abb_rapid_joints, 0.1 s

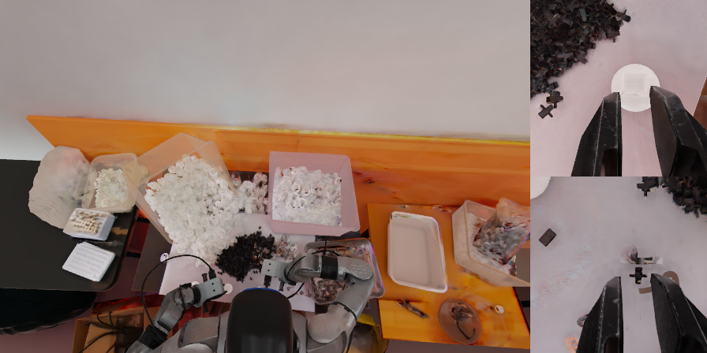R joints -63 -47 71 -31 80 72 -13, 169 -62 14, 2 22 -97, 98 -18 -2, 16. L joints 37 59 3 -39 -12 16 -46, 120 132 18, 24 -65 -72, -93 -36 1, 15. Camera 50 12 1004, 45 0 -89, 5 -100 2
T_ROB_R: MoveAbsJ [-63.3,-46.9,71.3,-31.3,80.2,71.7,-13.3], vmax, fine, tool0;
T_ROB_R: g_MoveTo 16.0;
T_ROB_L: MoveAbsJ [37.1,58.7,3.4,-39.3,-11.6,15.6,-46.2], vmax, fine, tool0;
T_ROB_L: g_MoveTo 14.8;

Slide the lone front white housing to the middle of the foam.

T_ROB_R: MoveAbsJ [-64.5,-47.3,70.4,-31.7,81.1,72.1,-13.2], vmax, fine, tool0;
T_ROB_R: g_MoveTo 15.5;
T_ROB_L: g_MoveTo 0.0;
